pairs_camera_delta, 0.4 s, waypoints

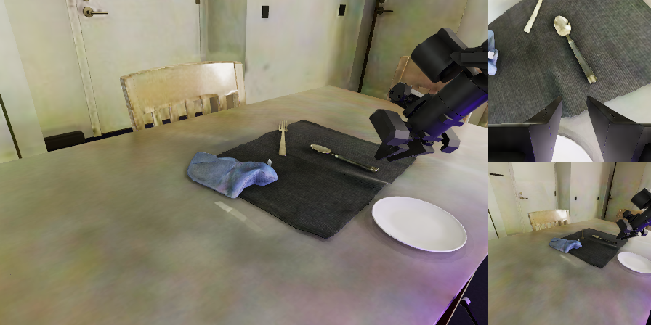R 275 -12 610, -41 57 71, 89 7 45, 31. Camera 331, 3 -88 -47

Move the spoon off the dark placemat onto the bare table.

position x=-40 y=-23 z=+85 rotation rx=+7.1 ry=-14.2 rz=-21.4
